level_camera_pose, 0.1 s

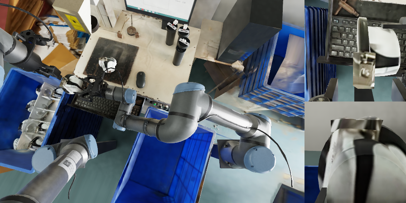R -406 692 262, -98 1 20, 20 -1 98, 75. L -445 565 260, 1 100 0, 98 -1 -20, 52. Camera 868, 0 97 24, 100 0 0
R398673316402501520520499598075 L389641315501600500598499480052

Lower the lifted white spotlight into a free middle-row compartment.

R398673316402501520520499598034 L389642315501600500598499480053
